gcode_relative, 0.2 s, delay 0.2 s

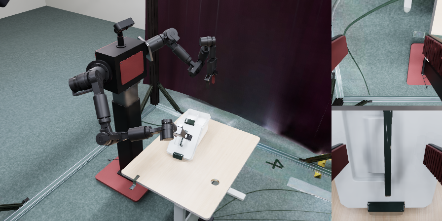R 484 -105 124, -8 64 -76, 99 12 -1, 85. L 383 466 193, 3 0 -100, 1 -100 0, 86. Camera 1195 -1370 1320, -46 69 -56, 83 55 0

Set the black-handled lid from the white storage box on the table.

T1 G91 G1 X0.2 Y0.4 Z-0.1 A0.0 B0.0 C0.0 S43.4
